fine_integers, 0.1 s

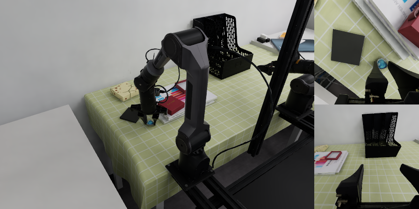R 170 -293 154, 94 3 -35, 1 -100 -5, 100. L 267 286 18, 11 -14 -98, -71 -71 2, 31. Camera -362 667 631, 68 -45 -58, -55 -83 0
17027,-29278,15352,-25380,355,-17679,9980,26710,28596,1835,28107,-11641,2437,3141

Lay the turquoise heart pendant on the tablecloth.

17028,-29279,15356,-25380,354,-17682,9980,27095,28456,1025,28080,-11616,2639,2832
